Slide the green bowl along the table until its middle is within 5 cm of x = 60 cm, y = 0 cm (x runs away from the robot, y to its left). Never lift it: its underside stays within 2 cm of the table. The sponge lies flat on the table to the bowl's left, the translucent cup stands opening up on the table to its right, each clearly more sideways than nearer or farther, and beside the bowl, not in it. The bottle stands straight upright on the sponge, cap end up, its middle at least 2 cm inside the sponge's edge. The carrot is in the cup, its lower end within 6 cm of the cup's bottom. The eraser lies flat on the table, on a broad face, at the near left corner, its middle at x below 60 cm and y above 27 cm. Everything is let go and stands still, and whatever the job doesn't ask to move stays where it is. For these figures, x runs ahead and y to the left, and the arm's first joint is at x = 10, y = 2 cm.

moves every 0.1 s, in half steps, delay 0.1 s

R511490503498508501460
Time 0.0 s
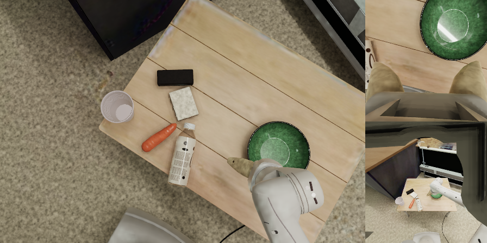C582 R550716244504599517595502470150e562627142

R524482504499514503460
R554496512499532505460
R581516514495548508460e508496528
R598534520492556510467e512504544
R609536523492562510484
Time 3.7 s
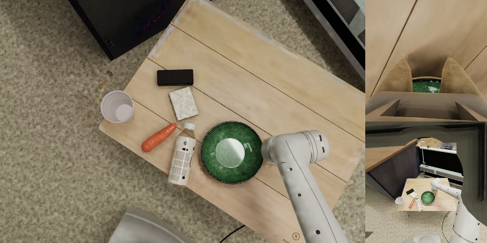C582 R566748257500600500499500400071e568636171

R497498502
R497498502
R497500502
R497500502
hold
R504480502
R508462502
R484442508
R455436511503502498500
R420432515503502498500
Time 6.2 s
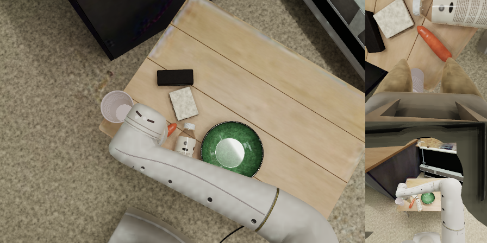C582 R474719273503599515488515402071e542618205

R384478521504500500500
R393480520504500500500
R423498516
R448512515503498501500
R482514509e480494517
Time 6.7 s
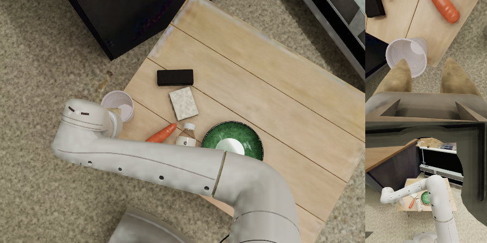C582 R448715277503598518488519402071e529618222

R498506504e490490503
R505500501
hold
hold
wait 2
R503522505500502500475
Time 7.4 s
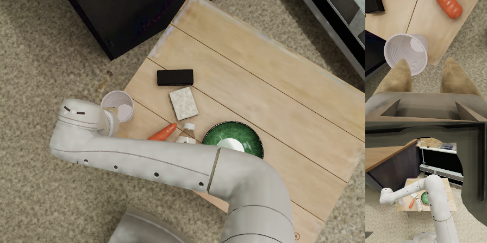C582 R447717278502598519488519403071e527619224

R503546510500502500475
R503560510499500498487
R502562511
R500550507
R502538503
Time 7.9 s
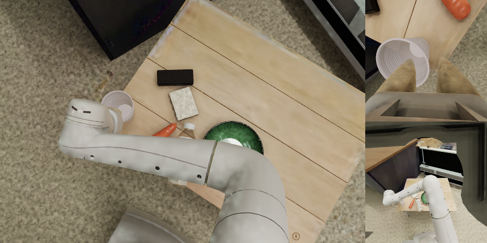C582 R447728281504598519487519403046e526623229

R501518502
R500508500
hold
hold
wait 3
R501500502500500500460
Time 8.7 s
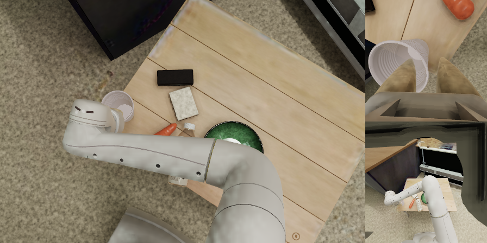C582 R447731281504598519487519403046e526626230

R500500500500500500460
R500500500500500500469
R500500500501500502489
R500500500500500500494
R502500499500500500494
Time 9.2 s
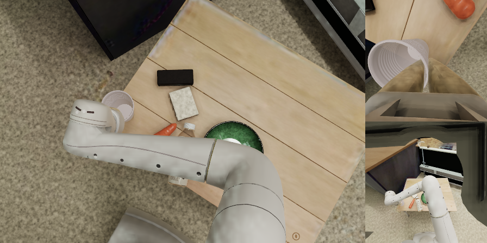C582 R447731281503598519487519403007e526625230

R500498500500500500494
R503476498
R505454497
R537438487
R568436473
R598442462
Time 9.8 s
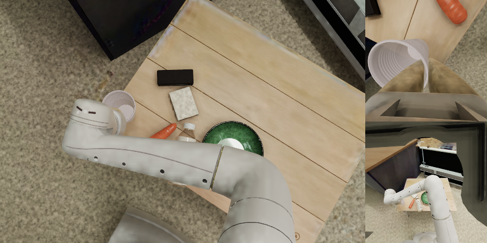C582 R450724279503598518488519402007e528622226

R609446456
R618454452
R620460451
R621468449
R622474448
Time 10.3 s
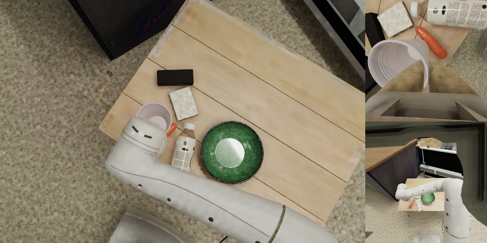C582 R480712267503598519489519402007e544610193

R624482446
R624486446
R623492445
R623496445e515502386
R625498444e512506392
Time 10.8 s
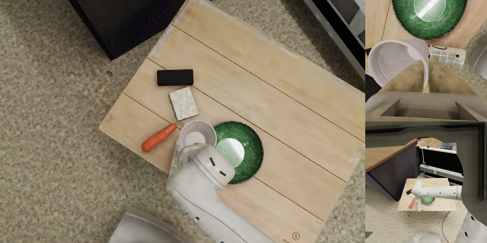C582 R507709255503598519489519402007e550606164

R621500446
R623502445
R623504445
R620508444
R620512444
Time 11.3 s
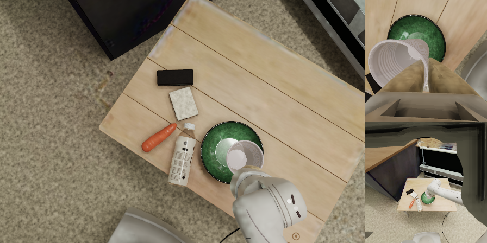C582 R538709241503598519489519402007e551608140

R620516444
R619520445
R606542451
R594560455
R560570471
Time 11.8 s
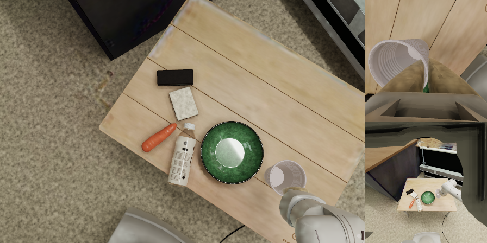C582 R570717227503598519488519403007e554614126

R532572483
R509560492
R500546496
R498522501
R500508500
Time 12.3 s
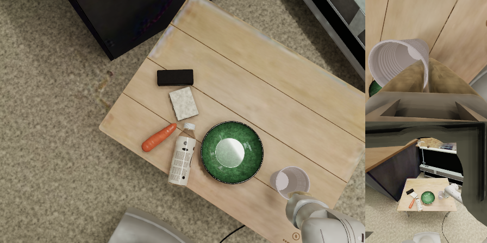C582 R577730224504598519487519403007e559622125

hold
hold
R499502498500500500540
R499502498500500500540
R499500498500500500529
R500498500500500500509
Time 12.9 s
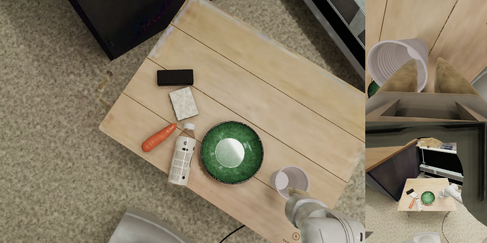C582 R577731224503598519487519403041e559622125

hold
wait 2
R500474496
R499448491
R493418497
R484400505
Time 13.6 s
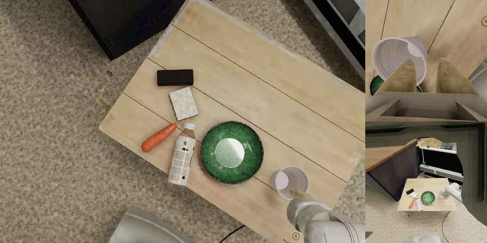C582 R576725223503598518487519403045e557619125

R459422536497498499500
R438450563
R416486590497494499500
R412508595496492500500
R407520598494492501500
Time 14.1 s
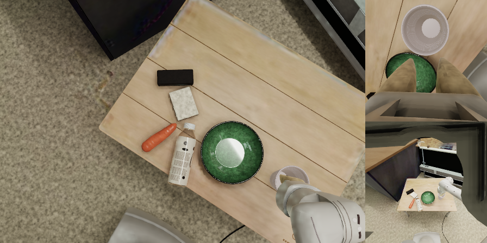C582 R563712236503599516487516402045e555613135

R407522598496492500500
R406520600496492500500
R406520600496494500500
R408522599496494500500
R409522597494494501500
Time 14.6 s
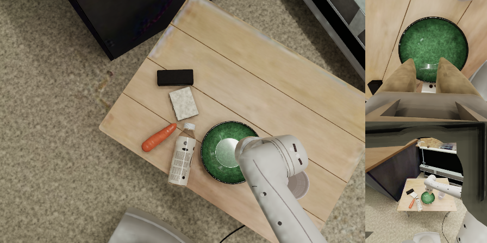C582 R542717258502599512491512401045e559617161

R409522597494494501500
R408524599496494500500
R407524598496494500500
R406524596494494501500
R406524596494494501500
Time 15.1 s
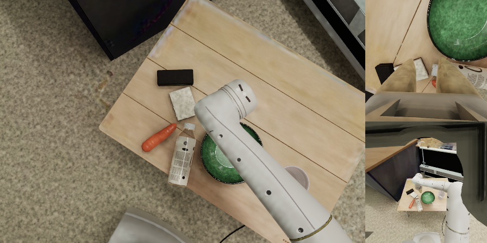C582 R518723285501600507495507400045e553625196

R409524597496494500500
R408524595496494500500
R405524594493496500500e418522617
R410526591496496500500e413520608
R416526585496494500500
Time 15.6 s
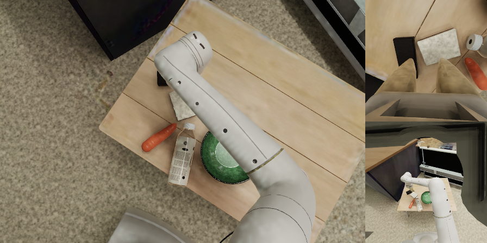C582 R496729310500600502498502400045e538634225

R438534560
R455538538
R483522517e475506524
R494508506e487494510
hold
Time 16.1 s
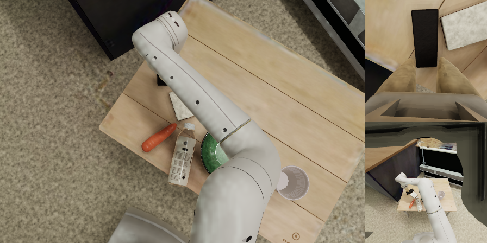C582 R484736321500600500500500400045e526639239

hold
hold
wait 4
R500524500500500500535
R500550500500500500535
R501570497497500499520
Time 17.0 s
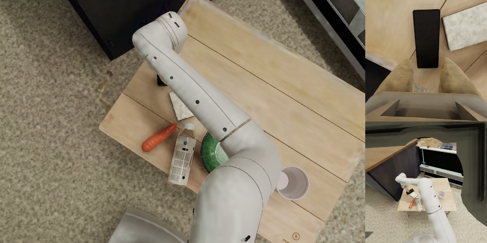C582 R484738322500600501500501400068e526639240

R501574497
R500558500
R503542501e495512510
R503520501e494502506
R502508499
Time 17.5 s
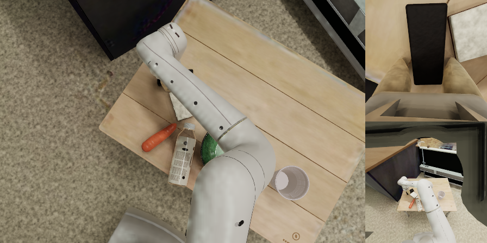C582 R484751322500600500500500400079e525646243

hold
hold
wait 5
R502500499502500499460
R502500499502500499460
R499500498500500500460
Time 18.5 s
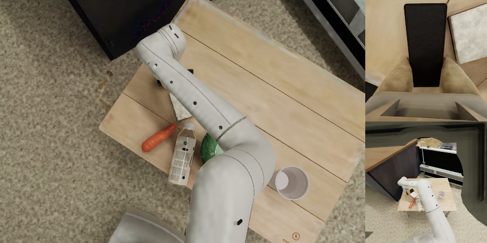C582 R484753321501600500500500400064e525646243

R500498500500500500460
R500498500500500500460
R500498500500500500460
R499478498
R499456498
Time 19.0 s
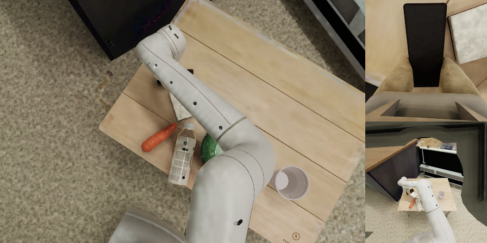C582 R484752321501600500500500400062e525645243

R480440482501484502490
R463436462501470502490
R444442438500456500490
R433452424500444500490
R426470416501440502490
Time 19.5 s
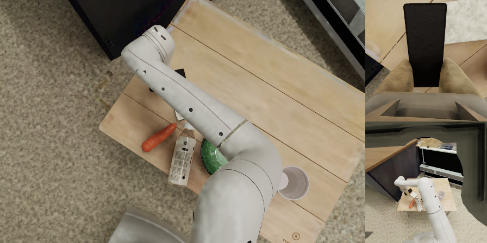C582 R478740313501600500520500402062e526636239

R425484414501442502490
R425500414500442500490
R424508415501440502490
R430526423501444502490
R436538429500448500490
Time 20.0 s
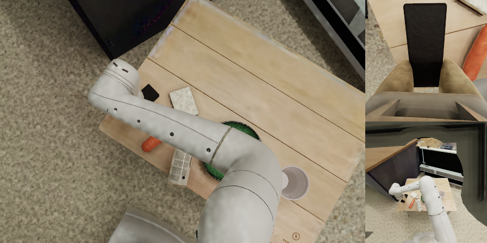C582 R458739289500600500572500431062e525630235

R452550447500464500490
R465558465501476502490
R484550481500488500490
R495540491
R499522498
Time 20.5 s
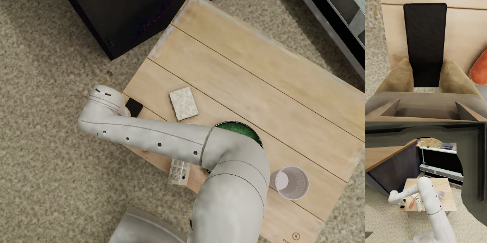C582 R449751279500600501587500450062e522634239

R499508498
hold
hold
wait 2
R499502498500500500519
R499502498500500500519
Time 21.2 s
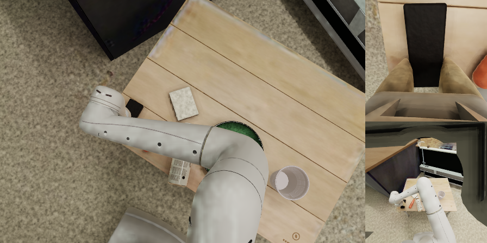C582 R449752279500600501587500450062e522635240

R500500500500500500515
hold
hold
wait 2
R500474500
R500448500
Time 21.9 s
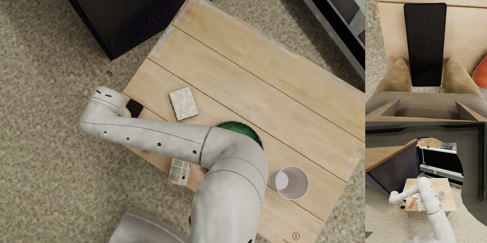C582 R449752279501600500587500450080e522634239

R512428488506508494500
R522422475512514488500
R542442449523524479500
R558462430532536472500
R560478429532532472500
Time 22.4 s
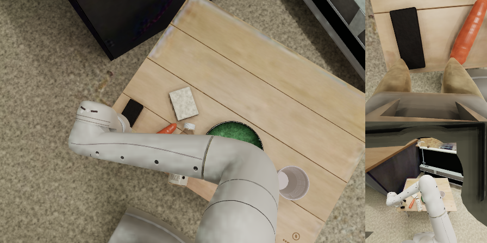C582 R455738271513598511577497436080e522622232

R552486439532526476500
R536504462521516485500
R523518484512506493500
R513514495505504497500e488494507
R507506496e488490503
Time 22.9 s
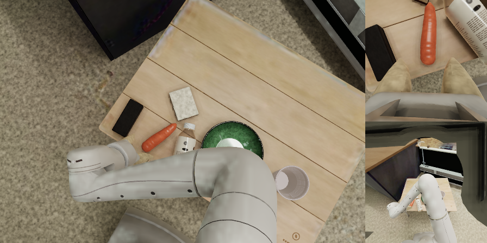C582 R466737261531591526564501423080e520616229

hold
hold
hold
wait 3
R506520506500500500486
R513540511500500500486
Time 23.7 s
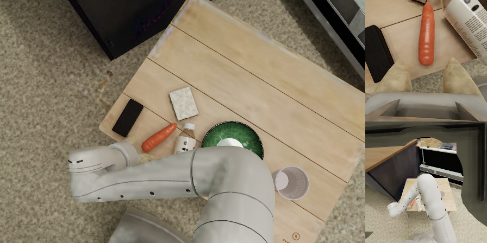C582 R467739261532591526563500423077e518615230

R516550511499500498493
R516550511
R511540510
R510530508
R503516505e494502506
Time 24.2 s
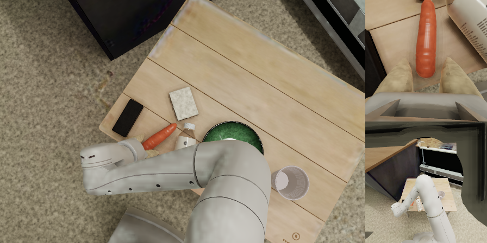C582 R470749263532591526563500423066e518621234

R501506502e495496503
hold
hold
hold
R500500500500500500460
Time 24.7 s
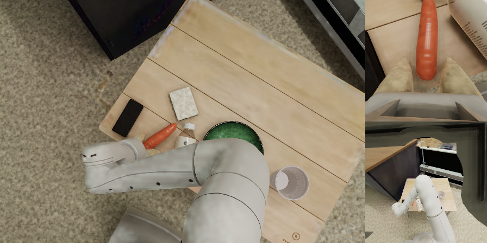C582 R471751264532591526563500423066e518621235

R500500500500500500460
R500500500500500500460
R500500500500500500463
R500500500500500500464
R500500500500500500464
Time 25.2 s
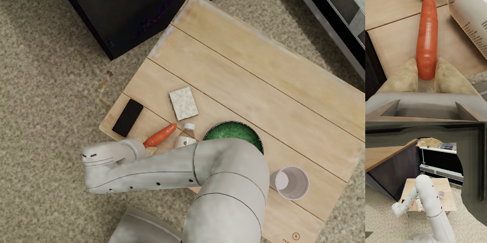C582 R471751264532591526563500423037e518621235

hold
R500476500
R502450499
R520416498505506509490
R538396493510512517490
R578400486515522528490
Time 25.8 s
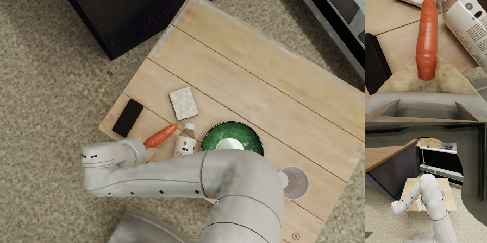C582 R471742263530592526563501422036e521615228

R600416477517528536490
R623428473515534540490
R624432470514534543490e564466265
R630434471512536544490e544484278
R629436469512538547490
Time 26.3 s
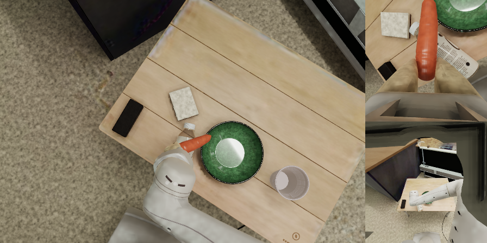C582 R496720257501594534535531412036e542599172

R627436471509538546490
R629438469504536546490
R624440470502534550490
R626442469500534551490
R624442470499534549490
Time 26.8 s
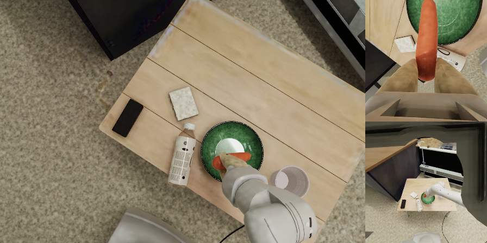C582 R526703249472586541493541409036e548604134

R621442469498532550490
R620444470496528551490
R618444471493526551490
R616446472491524552490
R617450474490522550490
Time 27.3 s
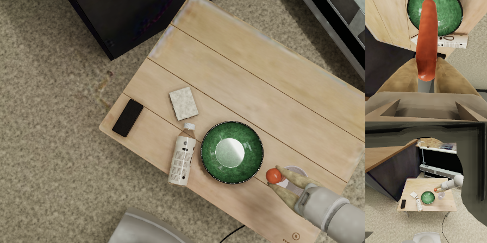C582 R556686241446569548454523414036e556619123

R597484479491516543490
R578514486491512536490
R544542492495506522490
R521558499498502508490
R507538500
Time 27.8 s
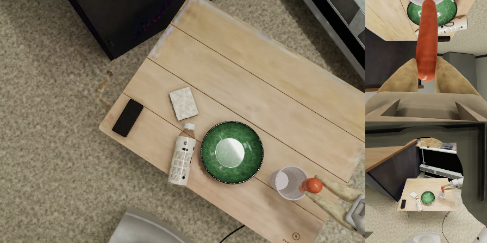C582 R575686236432554550441501419036e565632128

R503512501
hold
hold
R503530501
R503560501
R499594498
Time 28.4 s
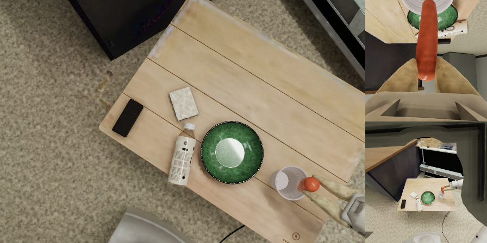C582 R576693237432554550441501419036e567636128

R499610498
R499604498
R499590498
R497566499
R497548499
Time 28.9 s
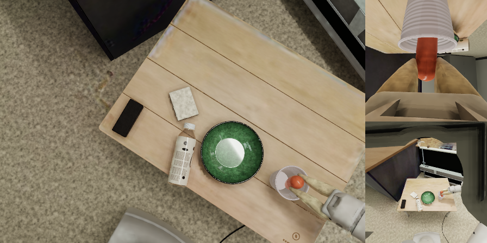C582 R576716236432554550441501419036e571648129

R500524500
R500510500
hold
hold
R500502500500502500517
R500502500500502500517
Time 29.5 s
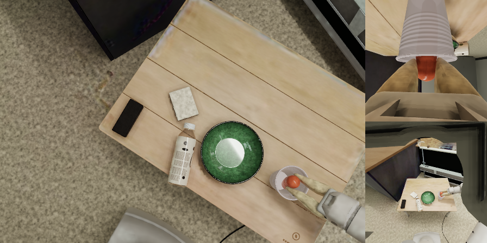C582 R576721236432553550441500419037e571651129

R499502498500500500514
hold
hold
hold
hold
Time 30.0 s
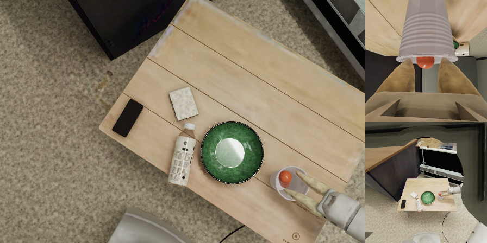C582 R576721236432554551440500420052e571651129

R513484490
R526466482
R531458486497502499500
R527460491492504498500
R502476522477506497500
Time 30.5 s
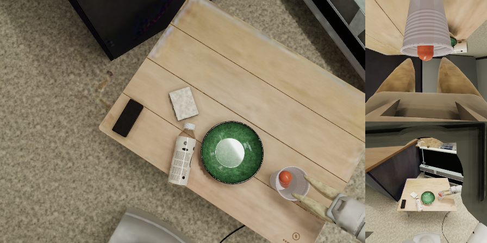C582 R580716234432554550440500420052e571649129

R480490552465510496500
R451506581455512492500
R436514595447514490500
R420518597445516486500e484426621
R413520592446518484500
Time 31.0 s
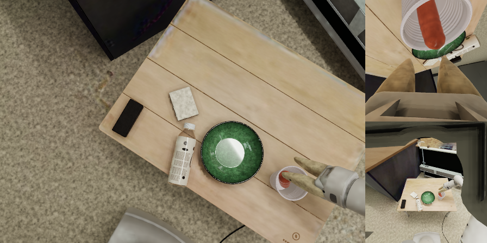C582 R573715247440572536430475432052e570636144

R409518582448520483500
R406518580448522483500
R402520573448522480500
R396520572451522476500
R395520566451524473500
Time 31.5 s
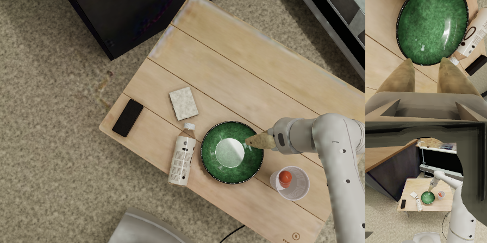C582 R550721268457590506414461469052e562622178

R391520563453524472500
R384520556454524469500
R381520550457524467500
R384524537463522469500
R390524526466520471500
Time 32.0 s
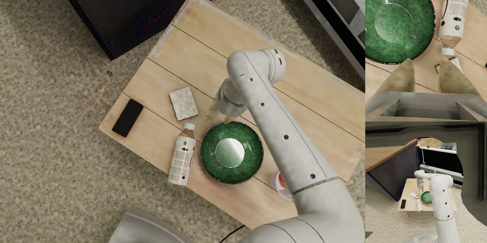C582 R520728283481593470402484511052e541620217

R422528514476512479500
R446532504486506488500
R482520497493504492500e471498525
R495506499e483490510
hold
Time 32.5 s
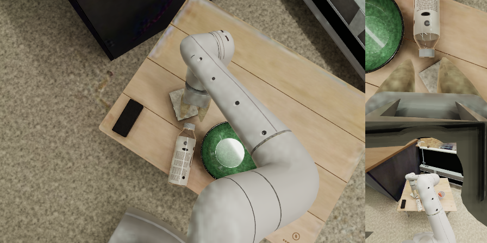C582 R505734285490590457402500521052e528624233

hold
hold
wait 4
R498520489500500500512
R495542480500500500512
R495552473500500500506
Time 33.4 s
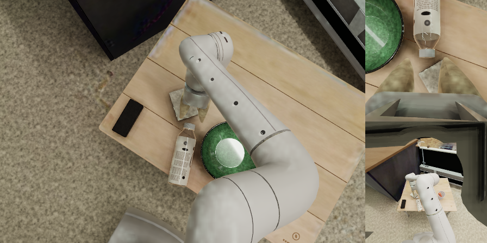C582 R505736284491590457402500521060e527623233

R495556473
R498544478
R499532482
R499516491e496500505
R500508496e493498504
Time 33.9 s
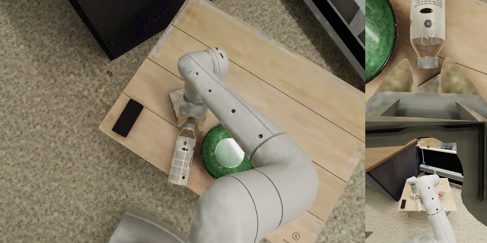C582 R504746279491590457402500522063e529626234

hold
hold
hold
R500500500500500500460
R500500500500500500460
